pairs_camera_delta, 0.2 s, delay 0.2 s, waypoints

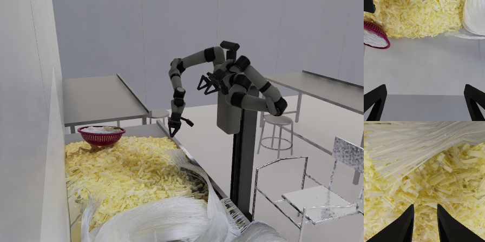R -58 80 1849, -22 96 20, 12 23 -97, 27. L 106 -156 1625, -73 68 -2, 34 34 -88, 89. Camera 932, 0 -94 -34

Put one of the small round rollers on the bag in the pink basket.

R: position x=+110 y=+51 z=-24 rotation rx=+6.3 ry=-7.5 rz=-8.8 grip=+1
